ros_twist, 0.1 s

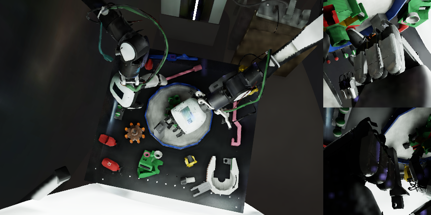R 417 -84 92, -8 70 -71, -61 53 59, 95, tips 12 134 72, 15 11 81, 16 74 8, 35 72 0, 52 73 -14. L 451 23 37, -34 -55 -76, 85 -53 0, 27, tips 33 -95 68, 30 -41 70, 21 -72 11, 36 -69 -3, 50 -67 -14. Camera 735 22 1182, -25 -5 -97, -22 98 0

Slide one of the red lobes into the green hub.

right_twist: {linear: {x: 0.113, y: -0.049, z: 0.035}, angular: {x: 0.08, y: -0.47, z: -0.20}}
right_gripper: {position: 0.054}
right_thumb: {thumb_x: 0.021, thumb_y: -0.094, thumb_z: 0.008}
right_index: {index_x: 0.016, index_y: 0.089, index_z: -0.001}
right_middle: {middle_x: 0.000, middle_y: 0.000, middle_z: 0.000}
right_ring: {ring_x: 0.000, ring_y: 0.000, ring_z: 0.000}
right_little: {little_x: 0.000, little_y: 0.000, little_z: 0.000}
left_twist: {linear: {x: 0.015, y: 0.028, z: 0.034}, angular: {x: 0.00, y: 0.00, z: 0.00}}
left_gripper: {position: 0.033}
left_thumb: {thumb_x: 0.000, thumb_y: 0.000, thumb_z: 0.000}
left_index: {index_x: 0.000, index_y: 0.000, index_z: 0.000}
left_middle: {middle_x: 0.000, middle_y: 0.000, middle_z: 0.000}
left_ring: {ring_x: 0.000, ring_y: 0.000, ring_z: 0.000}
left_little: {little_x: 0.000, little_y: 0.000, little_z: 0.000}
